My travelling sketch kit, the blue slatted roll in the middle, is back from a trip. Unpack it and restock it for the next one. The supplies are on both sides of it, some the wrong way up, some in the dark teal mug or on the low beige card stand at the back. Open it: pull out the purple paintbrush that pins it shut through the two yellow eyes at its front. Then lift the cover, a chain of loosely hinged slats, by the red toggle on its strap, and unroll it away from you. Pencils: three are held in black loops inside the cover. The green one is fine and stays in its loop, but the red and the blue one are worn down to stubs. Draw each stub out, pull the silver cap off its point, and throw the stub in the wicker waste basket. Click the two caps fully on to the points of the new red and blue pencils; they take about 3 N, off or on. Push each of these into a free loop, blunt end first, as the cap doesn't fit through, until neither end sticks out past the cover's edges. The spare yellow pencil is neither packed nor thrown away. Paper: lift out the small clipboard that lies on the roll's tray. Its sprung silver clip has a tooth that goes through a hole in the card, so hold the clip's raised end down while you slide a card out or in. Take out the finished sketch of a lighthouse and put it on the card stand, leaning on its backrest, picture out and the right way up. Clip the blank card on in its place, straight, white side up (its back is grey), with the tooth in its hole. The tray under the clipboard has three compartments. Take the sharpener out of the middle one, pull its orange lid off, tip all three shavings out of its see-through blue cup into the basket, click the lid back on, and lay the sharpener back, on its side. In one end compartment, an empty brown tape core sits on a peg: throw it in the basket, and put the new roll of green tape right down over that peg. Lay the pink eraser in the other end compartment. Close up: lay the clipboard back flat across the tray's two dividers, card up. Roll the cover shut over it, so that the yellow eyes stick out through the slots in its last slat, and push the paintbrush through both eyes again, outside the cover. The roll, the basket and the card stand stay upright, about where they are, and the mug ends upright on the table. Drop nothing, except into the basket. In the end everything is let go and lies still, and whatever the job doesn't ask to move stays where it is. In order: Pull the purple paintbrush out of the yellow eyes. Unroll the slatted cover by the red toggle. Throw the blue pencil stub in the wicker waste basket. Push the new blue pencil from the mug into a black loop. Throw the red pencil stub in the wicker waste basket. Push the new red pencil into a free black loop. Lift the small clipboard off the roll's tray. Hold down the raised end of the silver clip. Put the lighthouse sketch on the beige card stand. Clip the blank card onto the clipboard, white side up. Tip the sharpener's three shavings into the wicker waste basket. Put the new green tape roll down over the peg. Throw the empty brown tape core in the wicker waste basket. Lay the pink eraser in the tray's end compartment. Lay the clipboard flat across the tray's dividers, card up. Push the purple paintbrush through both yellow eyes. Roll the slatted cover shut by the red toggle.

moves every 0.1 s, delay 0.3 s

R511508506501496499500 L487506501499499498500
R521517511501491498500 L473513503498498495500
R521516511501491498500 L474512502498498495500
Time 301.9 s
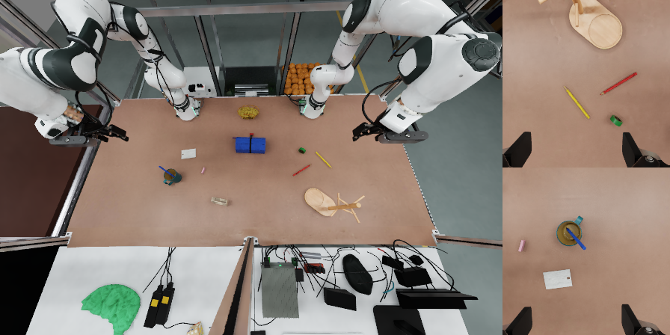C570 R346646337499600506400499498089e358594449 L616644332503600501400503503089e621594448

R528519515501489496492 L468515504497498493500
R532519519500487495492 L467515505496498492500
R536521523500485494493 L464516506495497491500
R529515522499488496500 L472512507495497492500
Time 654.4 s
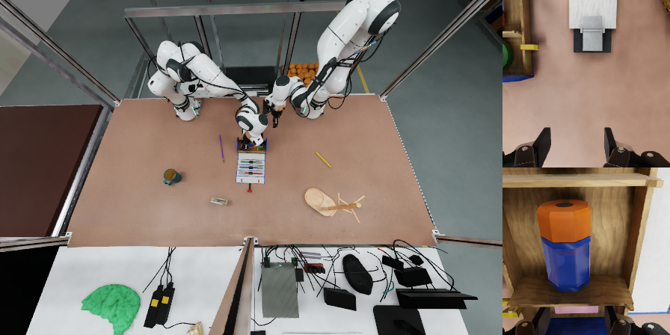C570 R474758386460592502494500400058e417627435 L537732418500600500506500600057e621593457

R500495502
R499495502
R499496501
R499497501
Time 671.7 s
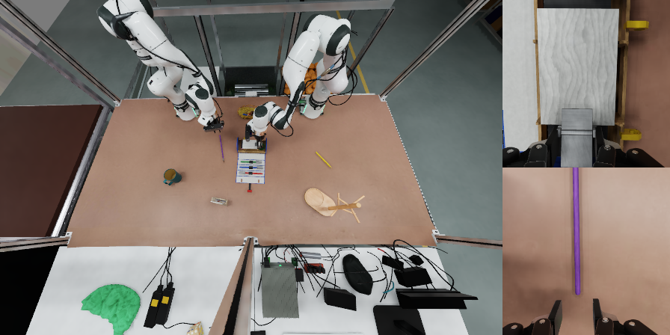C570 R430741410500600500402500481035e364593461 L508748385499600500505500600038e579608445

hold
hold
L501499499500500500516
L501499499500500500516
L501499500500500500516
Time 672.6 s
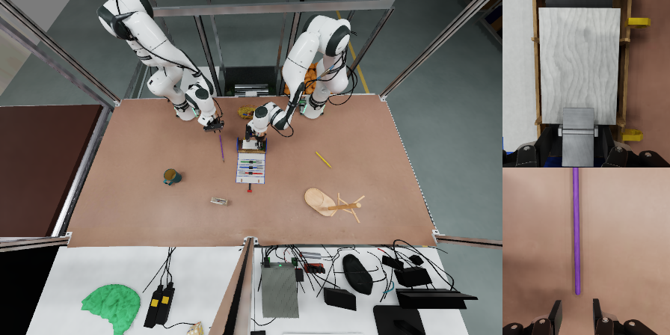C570 R430741410500600500402500481035e364593461 L509749385499600500505500600054e578608444

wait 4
L502486500500499499500
L503472500499499498500
L500458493498494499500
L498448485496490500500
L496451474494483500500
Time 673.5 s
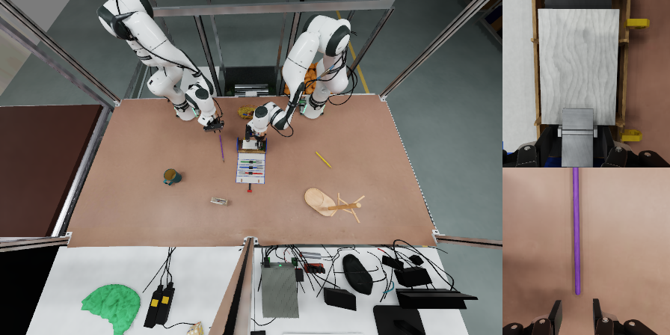C570 R430741410500600500402500481035e364593461 L508748385499600500505500600054e580607445

L495460467492478499500
L494469463491475498500
L492475460490474498500
L491479459490474498500
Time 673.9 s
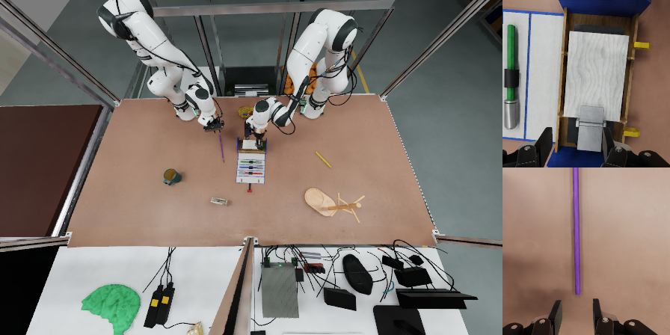C570 R430741410500600500402500481035e364593461 L505734379495600496492503600054e584604447

L490482456490473498500
L490488456490473498500
L490494457489473499500e479514494
L491499460489473500500e479514494
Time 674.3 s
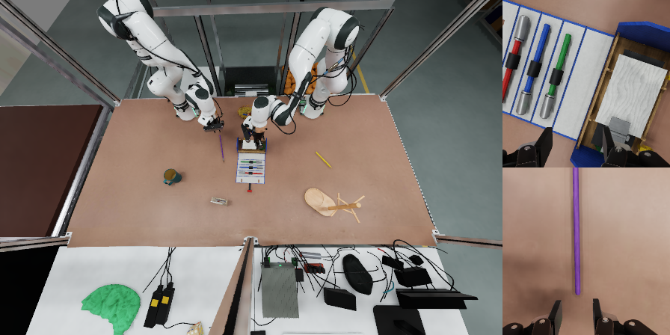C570 R430741410500600500402500481035e364593461 L502726369494599487467510594054e584604447

L491502462489473502500
L491505461489473504504
L492506460488473504500
L493507460488474504505
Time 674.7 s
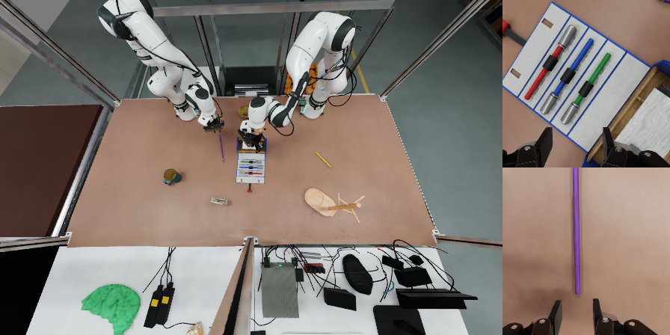C570 R430741410500600500402500481035e364593461 L500724361496598479443515581054e581606446

L491507461487474504500
L490510456488476504500
L489513450489478505500
L490513453490482504500
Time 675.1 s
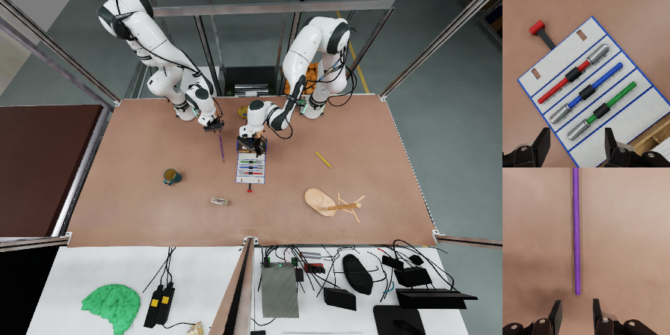C570 R430741410500600500402500481035e364593461 L498726352495596471422515561059e576610445

L490515450491483504500
L489517449492483505500
L488519446493483507500
L488520444493483507500
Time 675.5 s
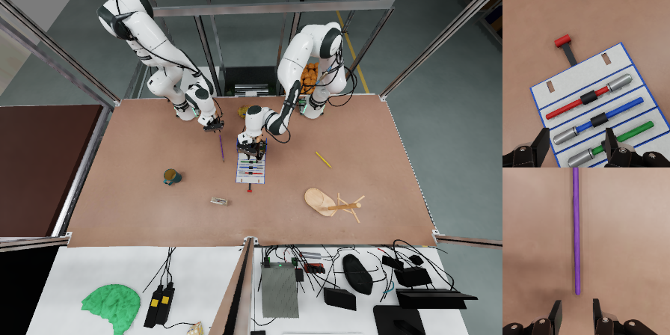C570 R430741410500600500402500481035e364593461 L497729341496593463411514544059e570615443

L488521443492483507500
L487521447493483507500
L487516459494487505500e482536481
L488514464494489504500
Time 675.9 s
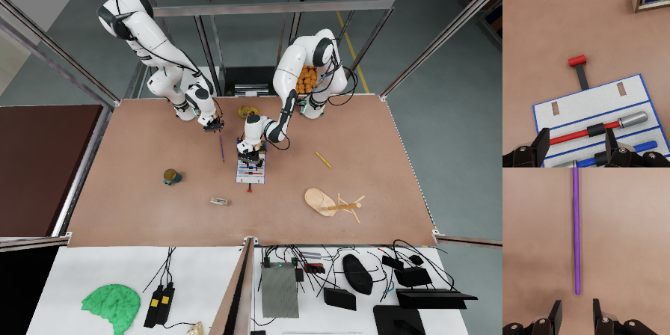C570 R430741410500600500402500481035e364593461 L495734328496591458405509529059e564623439

L488511469495490504500
L489510472495491504500
L490509474496492504500
L490509477497493503500
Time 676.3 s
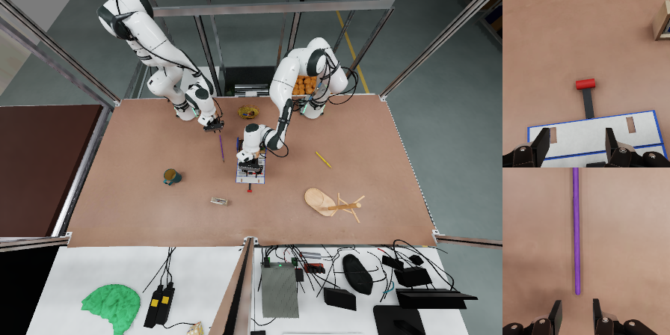C570 R430741410500600500402500481035e364593461 L494738318497589454402505517059e560631434

L491508480497494503500
L492508482497495502500
L492508484497495502500
L492507485497495502500
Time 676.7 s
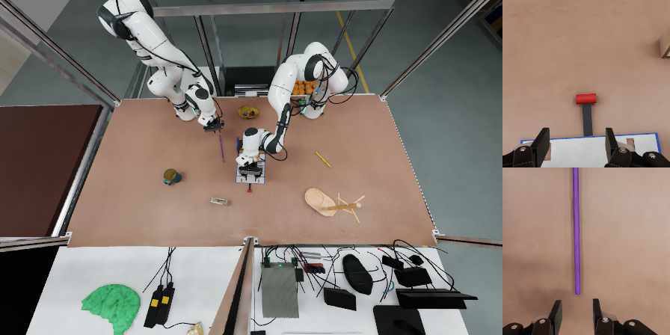C570 R430741410500600500402500481035e364593461 L493740313497588452401503512059e559635431

L493507485497495502500
L494505487498496502500
L494504489498497501500
L495503491498498500500
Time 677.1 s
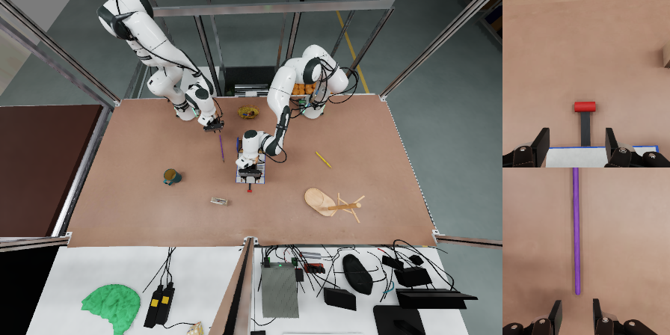C570 R430741410500600500402500481035e364593461 L492741310497587451400501508059e558638430

L495503493
L495503494
L496504495
L497503495
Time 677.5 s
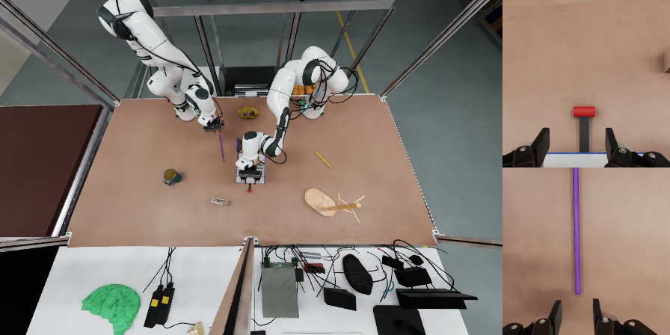C570 R430741410500600500402500481035e364593461 L492741309496587450400500507059e557640429

L499503496
L500501497
L502499498
L502498500
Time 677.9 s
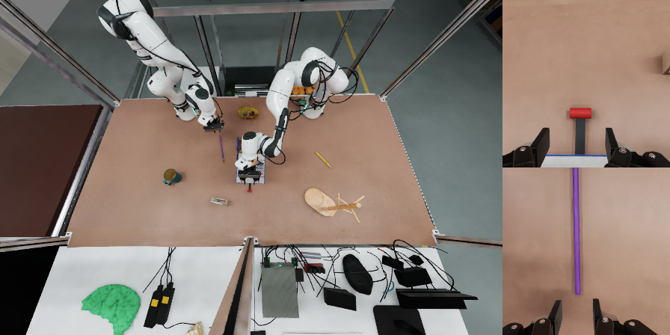C570 R430741410500600500402500481035e364593461 L490743308496586449400500506059e557641429

L502498501
L501498502
L501499503
L501499503
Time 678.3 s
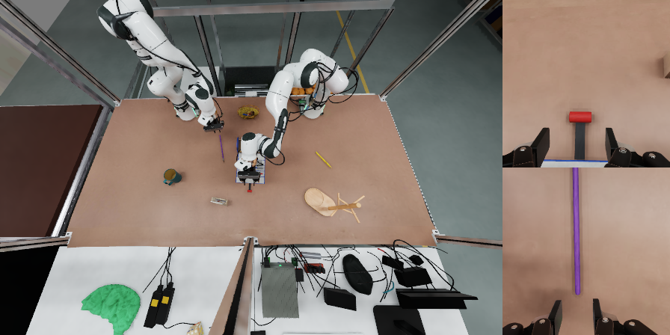C570 R430741410500600500402500481035e364593461 L490743307497586449400500506059e556643428

L501499503
L501499503
L501499502
L501499502
L501499502
L502499502
R503512499 L497509493500500501500
R506523499 L493518485500501502500
R506524499 L493518485
R505533499 L492525481
R505538500 L492528481
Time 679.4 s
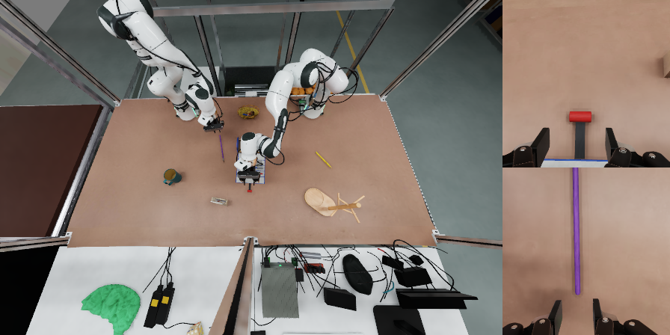C570 R430741410500600500402500481034e365593460 L490743307498586449400501506059e556644428

R505540501 L492529481
R505534502 L492523484
R504531502 L492520485500501502500
R505527502 L492517487
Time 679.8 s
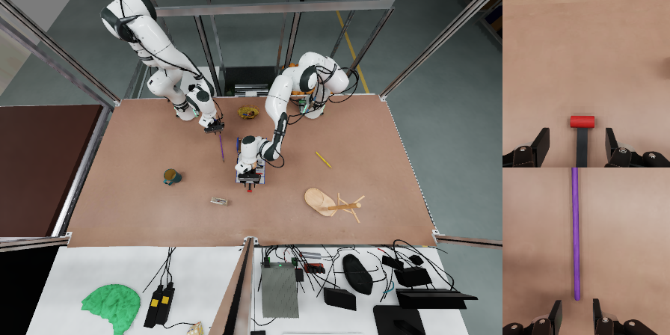C570 R430747410500600499402500481034e369593458 L491749304498586449400501505059e556648425

R505524501 L492516488
R505523501 L493516489
R504521501 L494514490
R504521501 L494513490
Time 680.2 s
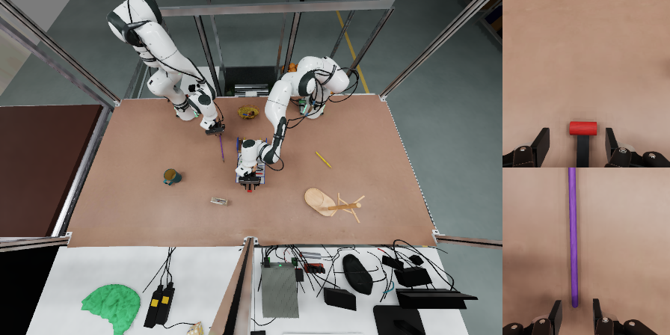C570 R430752410500600500402500481034e375595455 L491753301499586449400502505059e556652423

R504521500 L494513490
R504520500 L494513490
R504520500 L493513491
R504518500 L493511492
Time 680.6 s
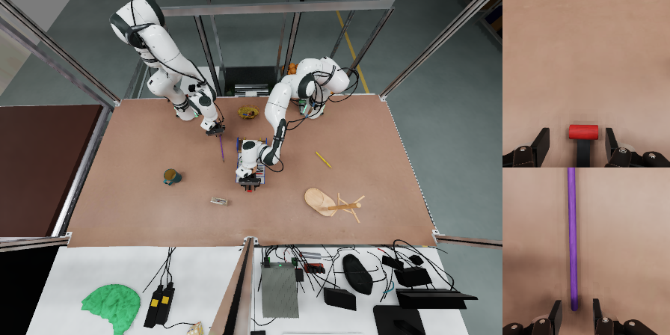C570 R430755411500600500402500481034e377595453 L492755300499586449400502505059e556654422

R504516500 L493509493
R505514499 L493508493
R505513499 L493507494
R504512499 L494507494
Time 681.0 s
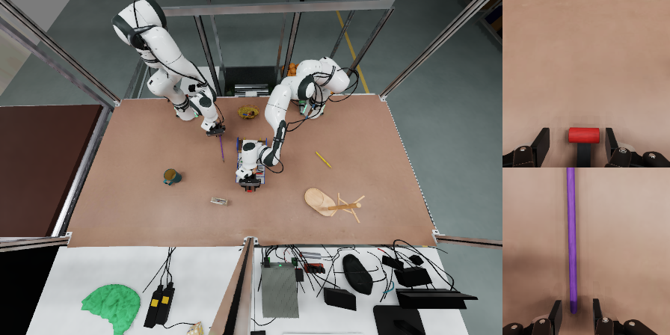C570 R429756411500600500402500480034e379596452 L492756299499586449400502505059e556656421

R502510499 L495506494
R502507499 L497505495
R502503499 L497502497
R502500499 L498500499
